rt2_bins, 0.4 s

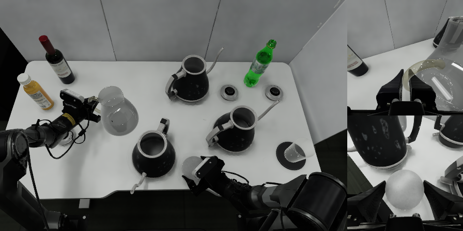R 193 -105 45, 53 54 -65, 72 -70 1, 89. L 432 264 95, 82 -39 -42, -45 -89 -3, 11. Camera -3 2 850, 45 -4 -89, 0 -100 4

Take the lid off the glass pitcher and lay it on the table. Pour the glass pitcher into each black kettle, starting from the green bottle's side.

0 127 129 128 128 127 129 0 128 128 128 128 128 128 255
